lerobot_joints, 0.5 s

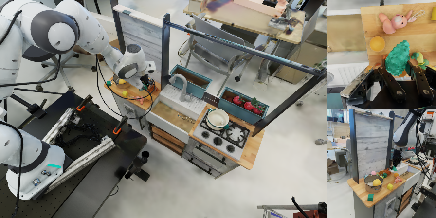R joints 3 50 -5 -107 18 166 -15, 644 -28 92, 15 1 -99, 1 100 2, 45. Camera 134 -515 926, 44 29 -85, 56 -83 0
{"j1.pos": 3.1, "j2.pos": 50.2, "j3.pos": -4.7, "j4.pos": -106.9, "j5.pos": 18.1, "j6.pos": 166.3, "j7.pos": -15.5, "grip.pos": 51}

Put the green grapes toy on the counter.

{"j1.pos": 10.7, "j2.pos": 56.1, "j3.pos": -8.3, "j4.pos": -103.9, "j5.pos": 19.6, "j6.pos": 166.0, "j7.pos": -5.3, "grip.pos": 6}
